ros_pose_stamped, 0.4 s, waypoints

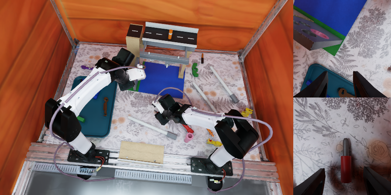R 249 -40 22, 31 35 -88, 74 -67 0, 49. L 341 131 188, 35 -19 -92, -87 -41 -25, 33. Camera -135 19 940, 47 2 -88, 8 -100 2
right_pose: {position: {x: 0.2494, y: -0.0399, z: 0.0219}, orientation: {x: -0.887, y: -0.394, z: -0.220, w: 0.098}}
right_gripper: {position: 0.0487}
left_pose: {position: {x: 0.3410, y: 0.1314, z: 0.1880}, orientation: {x: -0.815, y: 0.541, z: -0.205, w: 0.018}}
left_gripper: {position: 0.0329}

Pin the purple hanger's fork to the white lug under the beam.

right_pose: {position: {x: 0.2527, y: -0.0405, z: 0.0201}, orientation: {x: -0.888, y: -0.386, z: -0.230, w: 0.096}}
right_gripper: {position: 0.0491}
left_pose: {position: {x: 0.3407, y: 0.1316, z: 0.1878}, orientation: {x: -0.815, y: 0.541, z: -0.205, w: 0.018}}
left_gripper: {position: 0.0338}
